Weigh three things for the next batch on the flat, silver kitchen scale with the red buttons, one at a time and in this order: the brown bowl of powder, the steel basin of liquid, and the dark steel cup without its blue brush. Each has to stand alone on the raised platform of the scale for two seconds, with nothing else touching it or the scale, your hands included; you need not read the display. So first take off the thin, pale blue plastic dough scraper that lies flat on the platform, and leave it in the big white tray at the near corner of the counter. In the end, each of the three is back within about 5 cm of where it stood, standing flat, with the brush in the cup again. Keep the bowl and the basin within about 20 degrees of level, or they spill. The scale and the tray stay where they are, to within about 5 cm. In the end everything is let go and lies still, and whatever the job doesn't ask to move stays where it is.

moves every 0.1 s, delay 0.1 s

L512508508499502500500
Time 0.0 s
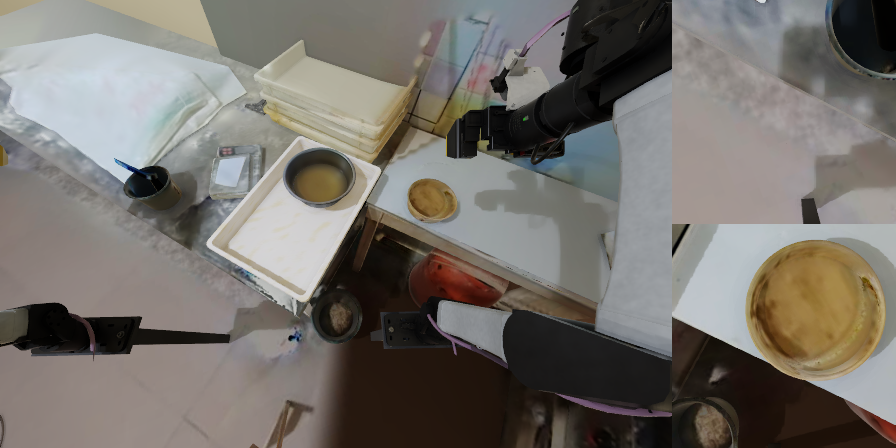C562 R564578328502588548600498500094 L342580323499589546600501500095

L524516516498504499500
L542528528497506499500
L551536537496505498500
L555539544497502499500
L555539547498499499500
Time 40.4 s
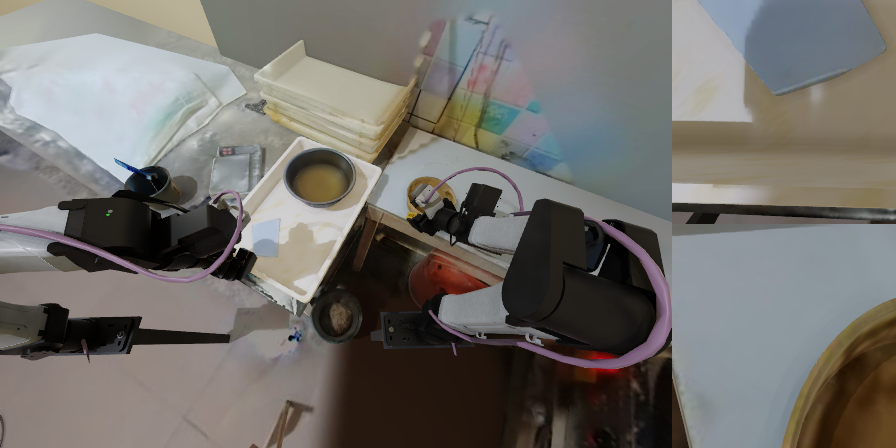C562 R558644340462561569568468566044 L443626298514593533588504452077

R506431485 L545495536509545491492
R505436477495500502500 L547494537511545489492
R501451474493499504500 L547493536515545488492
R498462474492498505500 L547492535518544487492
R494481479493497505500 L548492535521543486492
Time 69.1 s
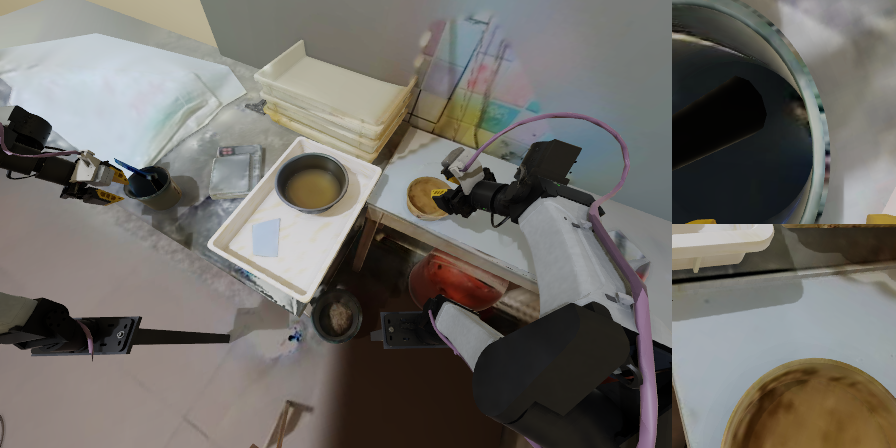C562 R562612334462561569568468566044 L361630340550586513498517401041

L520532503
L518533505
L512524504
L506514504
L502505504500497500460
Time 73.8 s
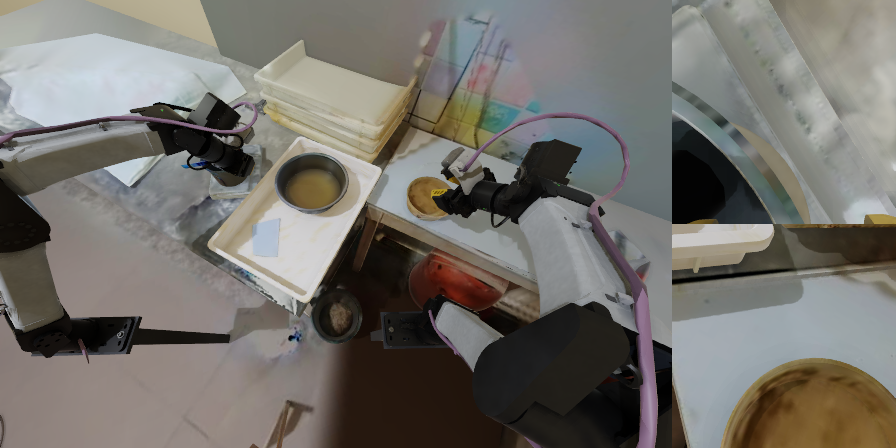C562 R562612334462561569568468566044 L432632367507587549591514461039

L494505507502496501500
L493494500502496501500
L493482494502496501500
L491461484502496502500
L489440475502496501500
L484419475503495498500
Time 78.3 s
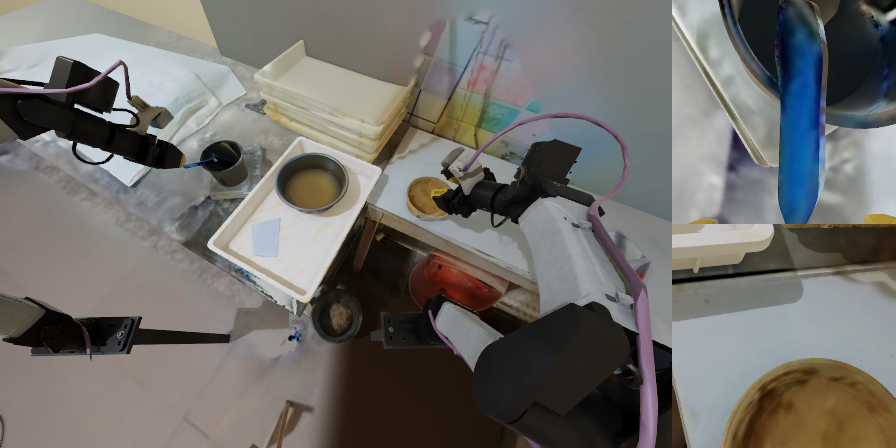C562 R562612334462561569568468566044 L402614353533587537590482461039

L514528519503502500500
L511519514503502500500
L507512510503501500500
L504506506
L503504504
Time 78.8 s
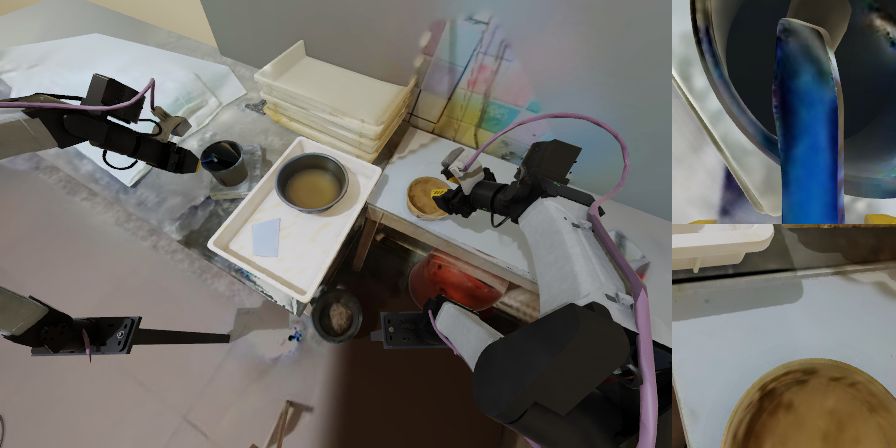C562 R562612334462561569568468566044 L405622357534586537589482459039

L502504503
L502505502
L501505502
L501505501
L501505501
L501505501
L501504501
L501504501
L501504501
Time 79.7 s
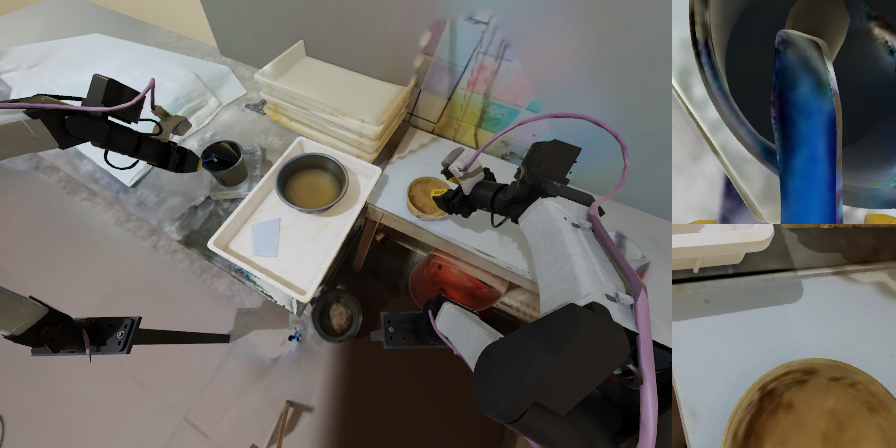C562 R562612334462561569568468566044 L405622358535586538589482459039

L501503502
L501503502
L501503502
L501503502
L501503502
L500503501
L499503501
L499503501
L499503500
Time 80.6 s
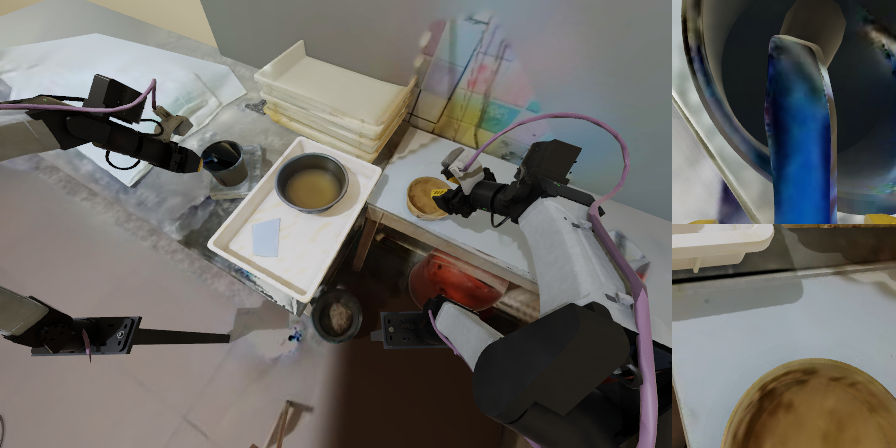C562 R562612334462561569568468566044 L406622358535586538589482458039

L499503500
L499503500
L498503500
L498503500500500501460
L498503500500500501460
L498503500499500501482
L498503500499499501483
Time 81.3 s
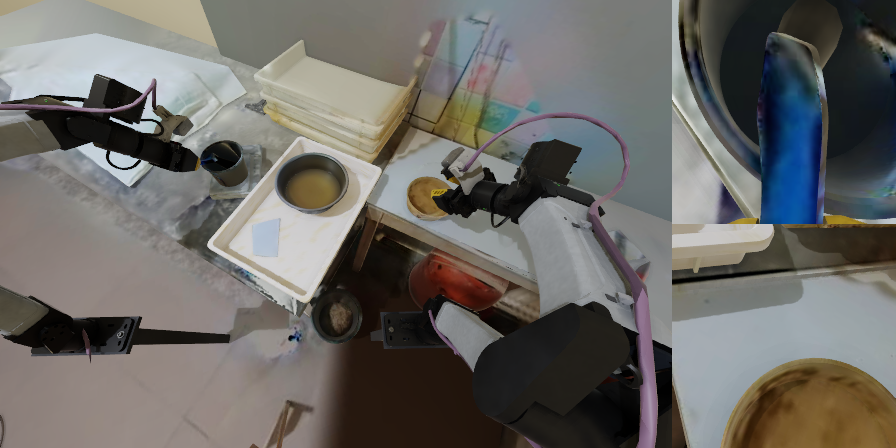C562 R562612334462561569568468566044 L406622358535585538589482458017

L498503500499499501483
L498503500499499501483
L498503500
L498504500
L498503500
L498503499
L498503499
L498503499
L498503499
L498503499
L498503499
L498503499
L499503499
L499503499
L499503499
L499503499
L499503499
L498503499
L499503499
L499503499
L498503499
L498503499
L498503499
L499503499
L499503499
L499502499
L498503499
L498487498
L497471496
L496451494
L497434494
L494421487
L489418477
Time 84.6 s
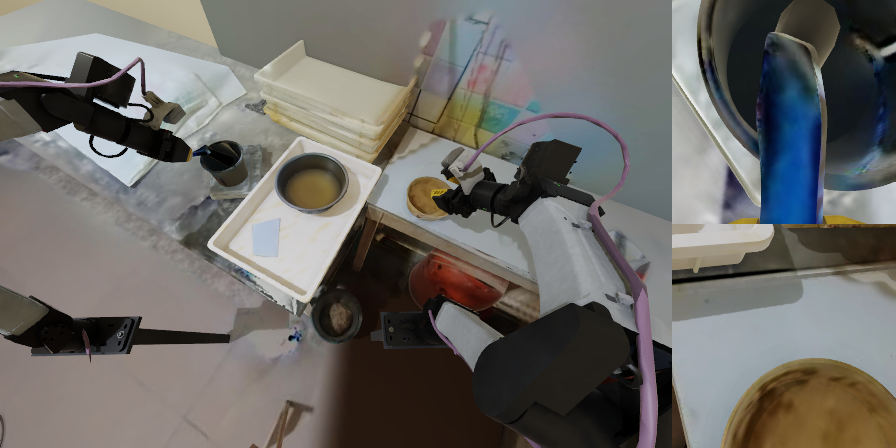C562 R562612334462561569568468566044 L406611358533587537589484458017

L477441451
L467460430
L465474424
L469478435503501498490
L482481465505501498490
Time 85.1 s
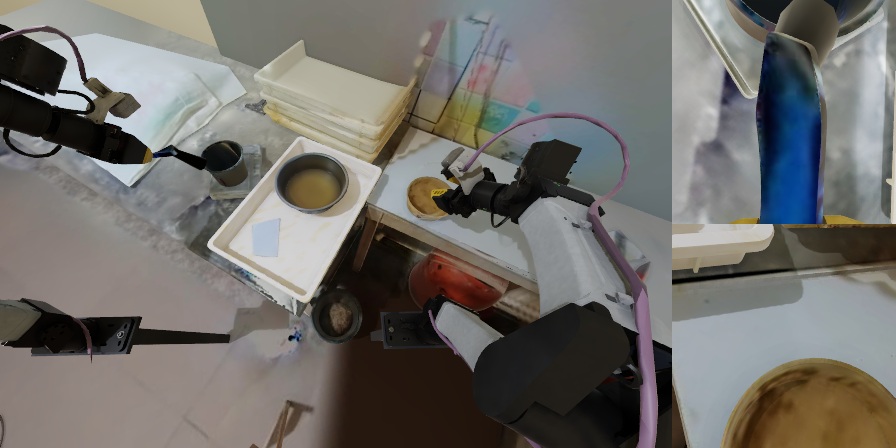C562 R562612334462561569568468566044 L397596339532588535590484459017

L492488484504502498490
L499489496503502498490
L500490499503501498490
L500490499503501497490
L500490499504501497490
L500490499504501497490
L501489499504501497490
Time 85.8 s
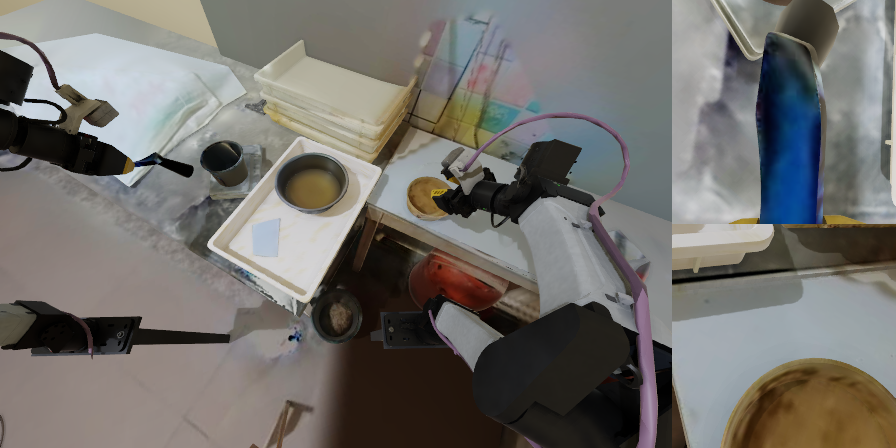C562 R562612334462561569568468566044 L393595333532588536590484459017

L501488500504501497490
L501487500504501497490
L501487500504501497490
L501487500504501497490
L501487500504501497490
L501487500504501497490
L501487500504501497490
L501487500504501497490
L501488500504501498490
L501490500504501498490
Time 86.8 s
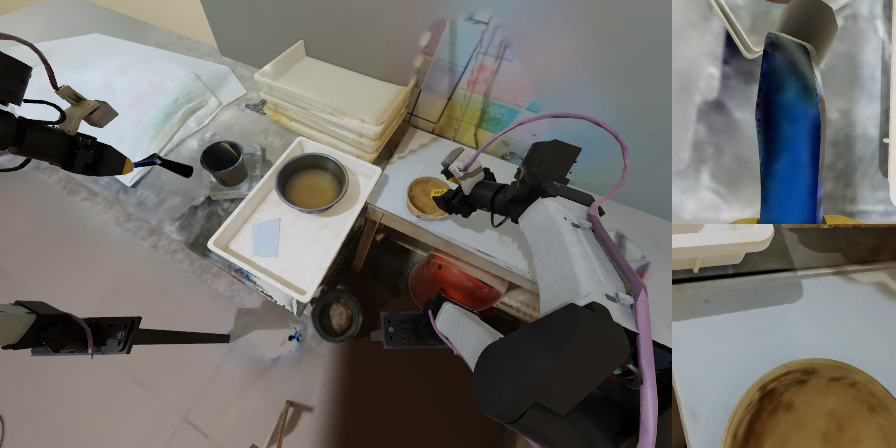C562 R562612334462561569568468566044 L393595332533587536590483459017

L501493501503501499490
L501494501
L501495501
L501495501
L501495501
L501495501
L501495501
L506496514510500495490
L510498527519499491490
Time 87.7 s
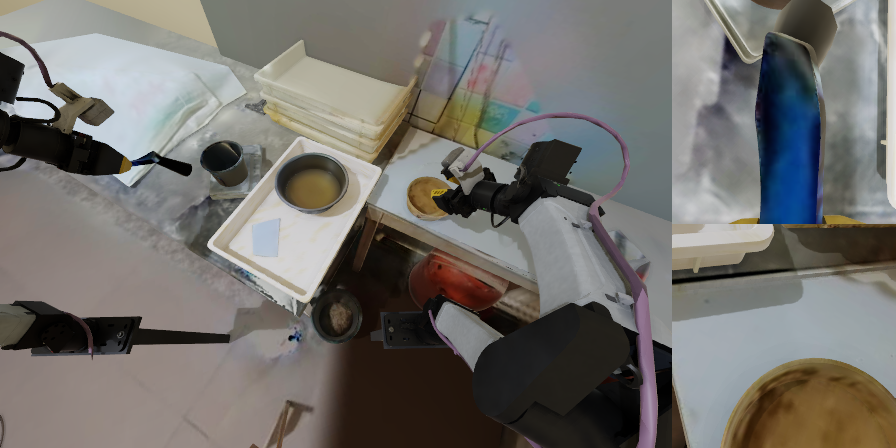C562 R562612334462561569568468566044 L393593332534586537589483458017

L518503547518499491490
L524506562513499494490
L528505566500500500490
L527508560487500506490
L518519537487500506490
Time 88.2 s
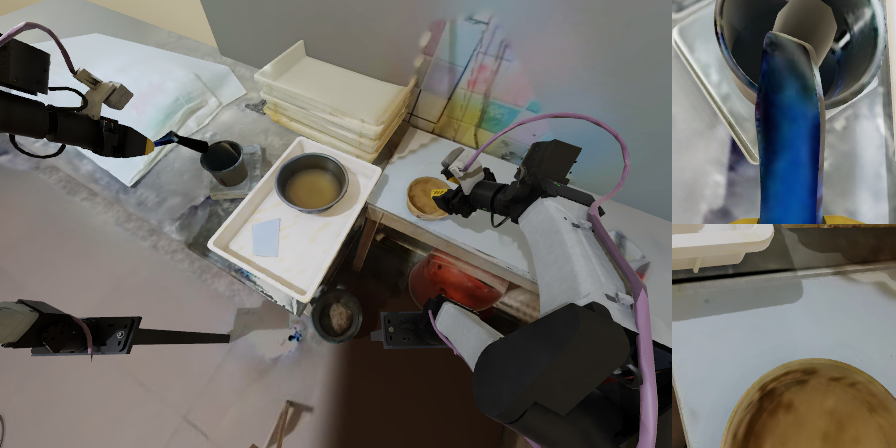C562 R562612334462561569568468566044 L400594350539580547588483456017

L506538511488499505490
L498555489489499505490
L499555492493499503490
L503545500
L506536506
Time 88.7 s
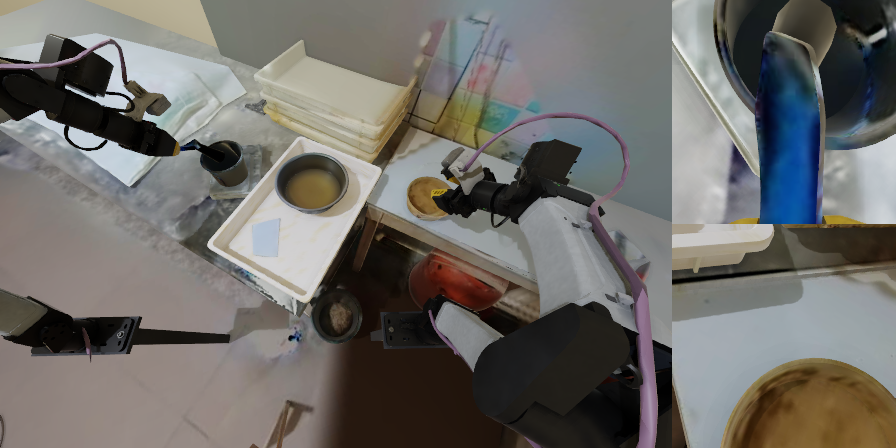C562 R562612334462561569568468566044 L402609355534587535589482458017

L508528508504499499490
L508525508504499499490
L507523506
L505523504
L504519503
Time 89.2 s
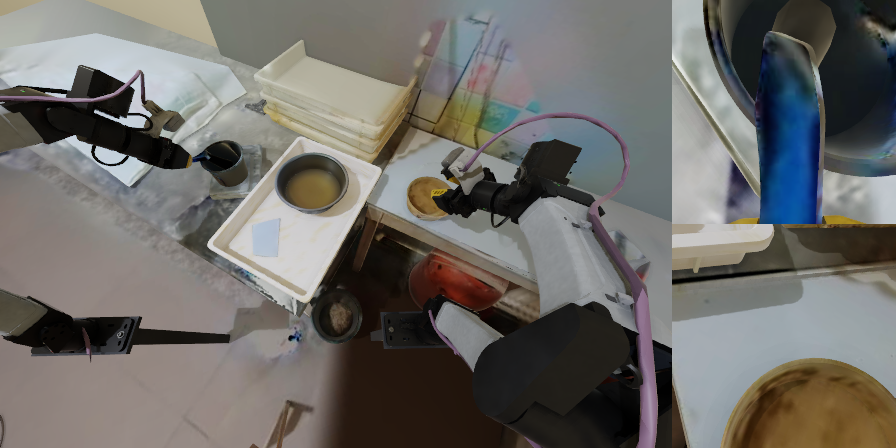C562 R562612334462561569568468566044 L404618357535586538589482457017

L503514502
L503511501
L503512499
L502512498
L502513498498499502490
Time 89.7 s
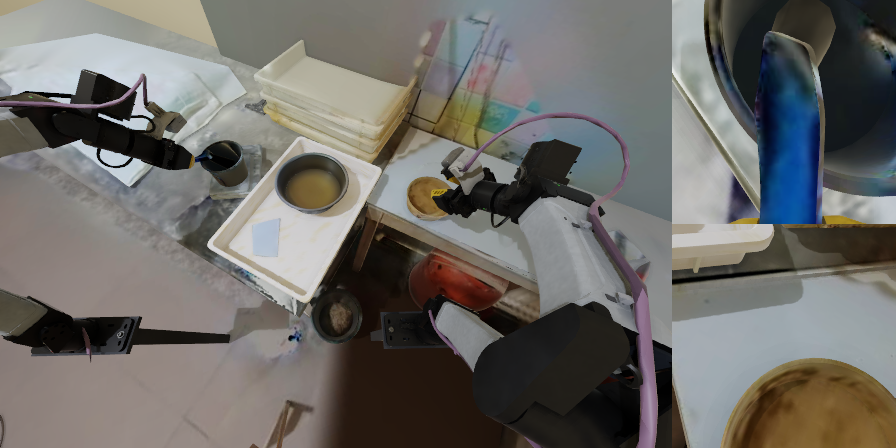C562 R562612334462561569568468566044 L404619358536584540589482457017

L501513497497499502490
L501513497497499502490
L501513497497499502490
L501513497497499502490
L501513497497499502490
L501513497497499502490
L500512498
L500509499
L499505500
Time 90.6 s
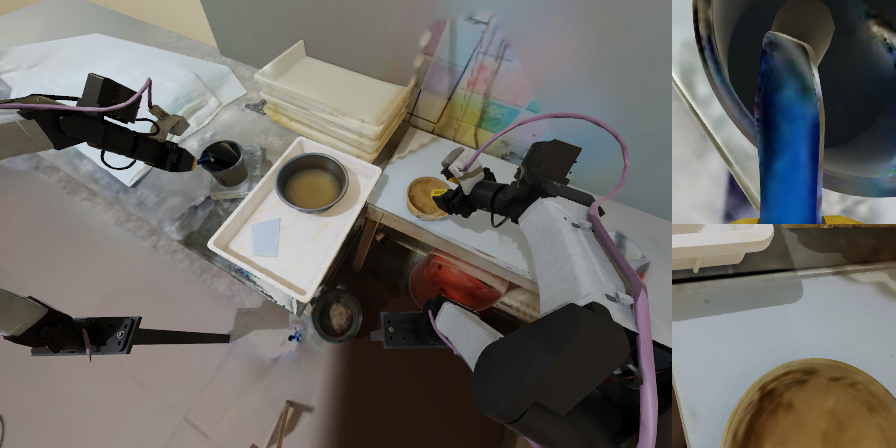C562 R562612334462561569568468566044 L405621357535585538589483458017

L499505499
L499505499
L499505499
L499505499
L499505499
L500505499
L500504499
L500504499
L499504498
L499504498
L499504498499500501528
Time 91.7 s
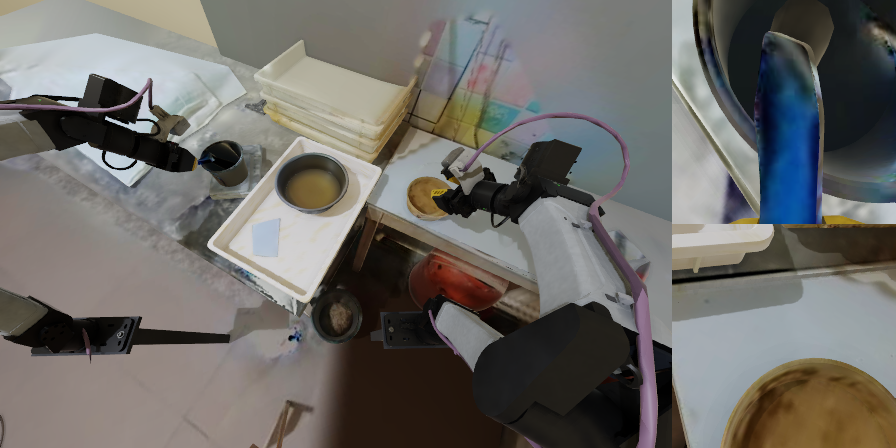C562 R562612334462561569568468566044 L405621358535585539589483458016

L499504498499500501528
L499504498499500501523
L500502499
hold
hold
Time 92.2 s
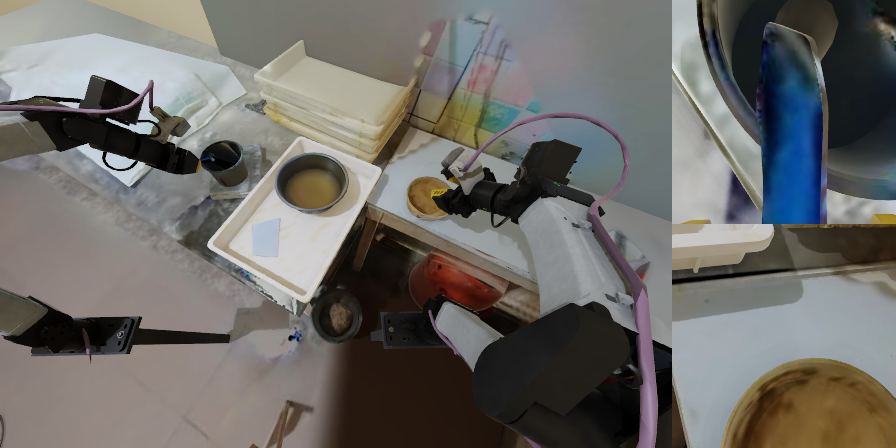C562 R562612334462561569568468566044 L405622357534586539589483458043

L496489494
L491477488
L495459485500500502500
L500440485502499504500
L525444497507498510500
L546462503508497515500
L556496507507494519500
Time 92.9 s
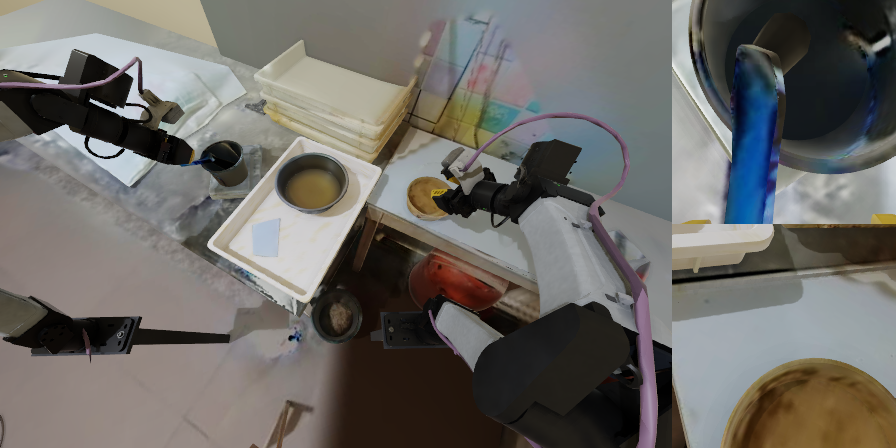C562 R562612334462561569568468566044 L410608356530586542590490457043

L553526512504490522500
L532538512503488521500
L519530514505488516500
L502509511506490510500
L495492510506492504500
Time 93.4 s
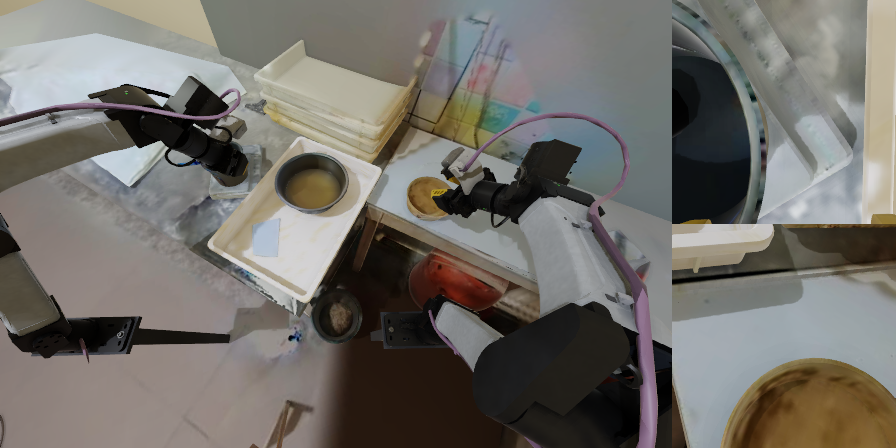C562 R562612334462561569568468566044 L433620357510589545590511459043

L491486508505494502500
L493487506504496501500
L494488504503497501500
L494489504502498500500
L494489504
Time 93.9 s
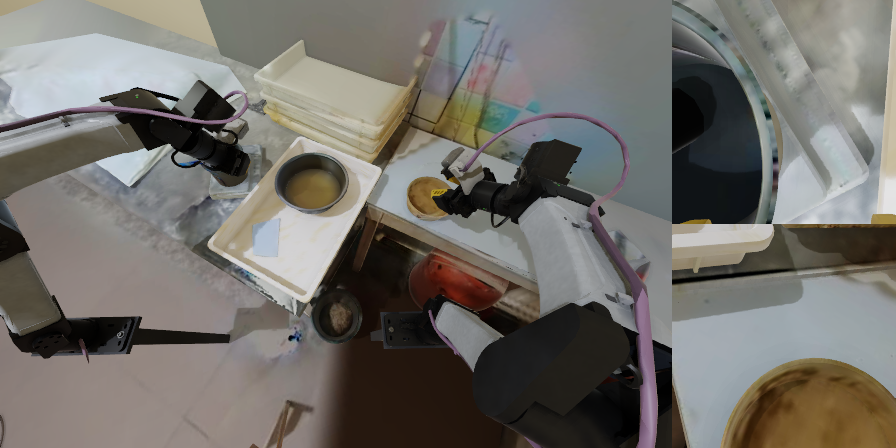C562 R562612334462561569568468566044 L433621358505587549592515463043

L495489504
L495489503
L495489503
L495489503
L495489503
L495489503
L496489503
L496490503
L496493502
L496495501
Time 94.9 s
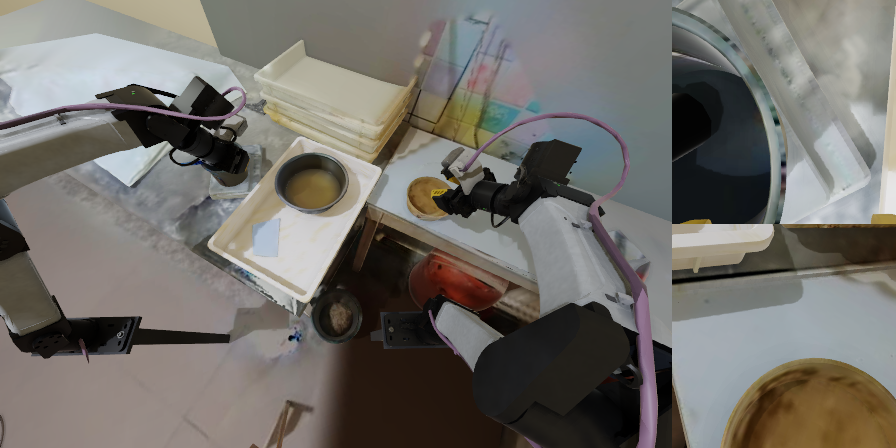C562 R562612334462561569568468566044 L433619359505587550592515464043

L497496501
L498496501
L499496501
L499496500
L500496500
L500496500
L500496500
L500496500
L500506505
L500515511
L501525516
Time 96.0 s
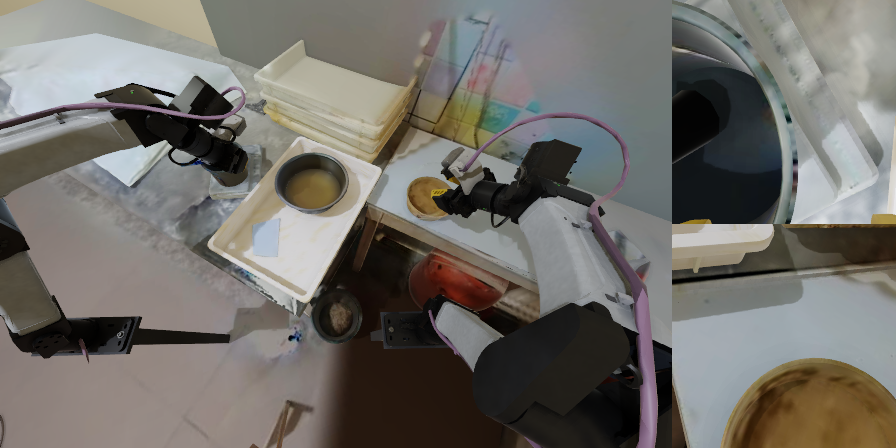C562 R562612334462561569568468566044 L432619359504587550592516465043

L502536519
L503546518
L504553517498502502500
L505544511498502502500
L505531506498503501500
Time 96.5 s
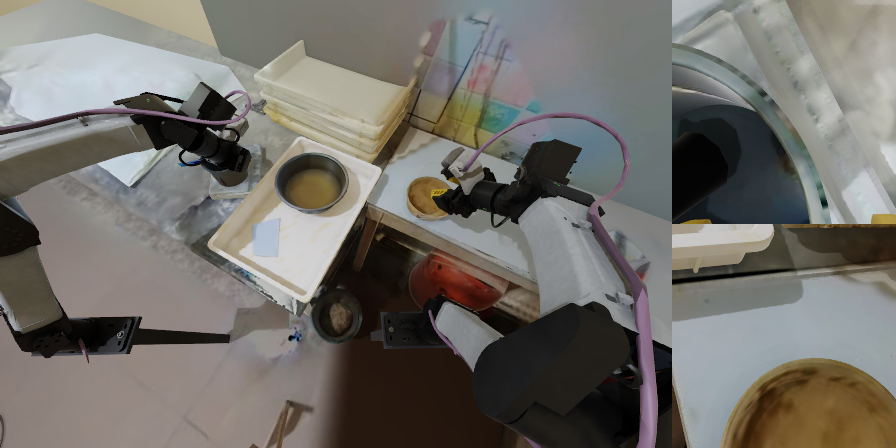C562 R562612334462561569568468566044 L431626366504586552593515467043

L505520503499503501460
L504517501499503501460
L503518500498502501477
L503518500498502501493
L503518499498502501493
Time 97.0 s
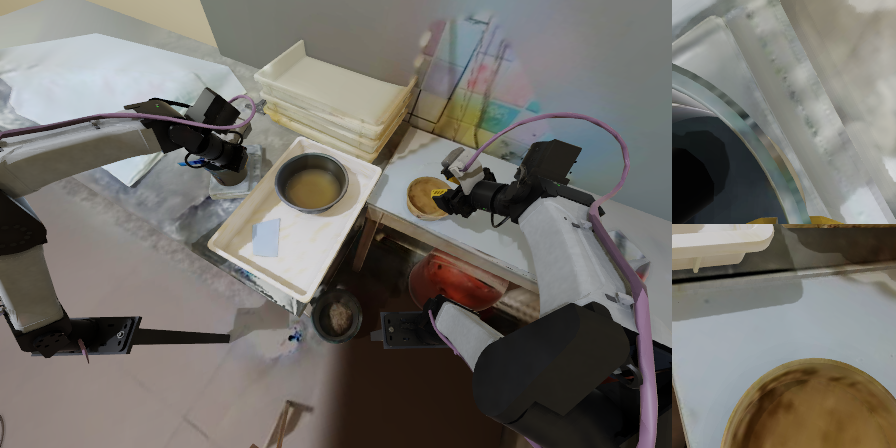C562 R562612334462561569568468566044 L432628367505585552593515467007

L503518500498502501493
L501500499498506501493
L500482498498510502493
L487475492498518502493
L474468488499525501493
L456474480501531500493
L448476477503534498493
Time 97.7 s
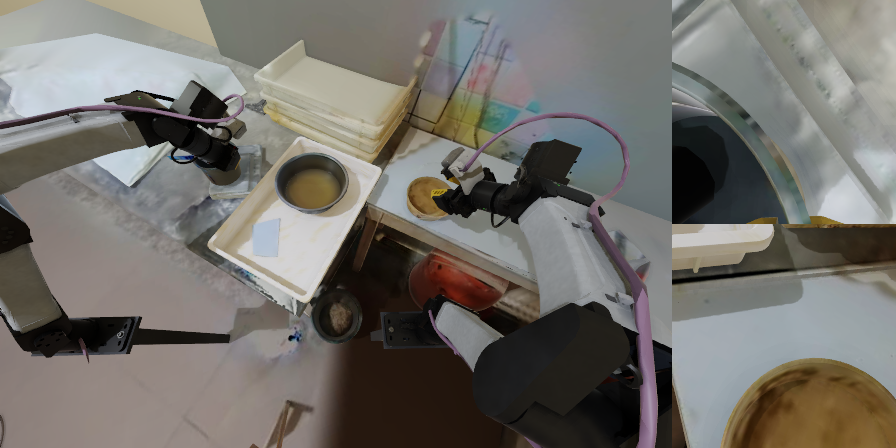C562 R562612334462561569568468566044 L425625364509588546587515453007

L448482478505537496493
L455486480506540495493
L459490481507542495493
L459491479507543495493
L458491477507544494493
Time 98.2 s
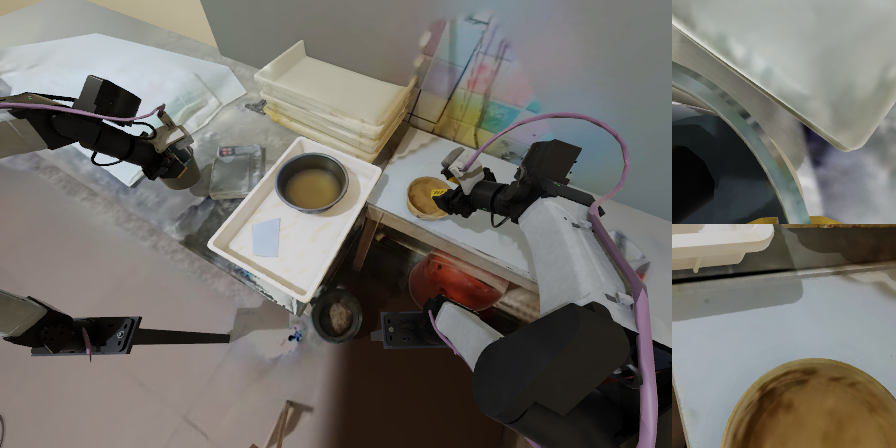C562 R562612334462561569568468566044 L396622353524590537566512426007

L458490474507545494493
L458494470506545495493
L460498467505546495493
L473512469503542494493
L484523473503538494493
